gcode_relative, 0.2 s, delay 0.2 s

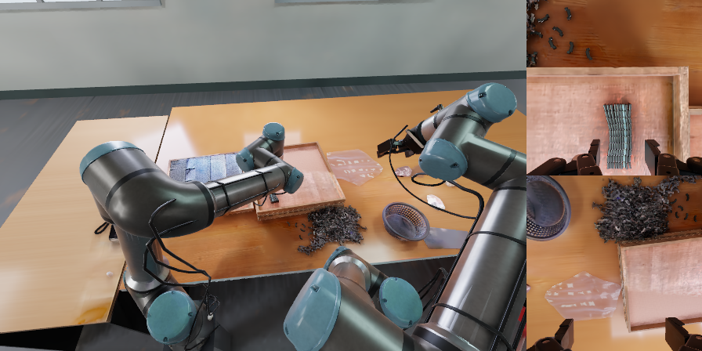R 375 -365 412, 46 4 -89, 0 100 4, 87. L 483 -1 129, 0 -1 -100, -11 99 -1, 48. Camera -118 69 925, 64 -3 -76, -6 -100 -1

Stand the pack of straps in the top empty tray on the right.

T2 G91 G1 X-0.5 Y0.5 Z12.2 A0.0 B0.0 C0.0 S47.4
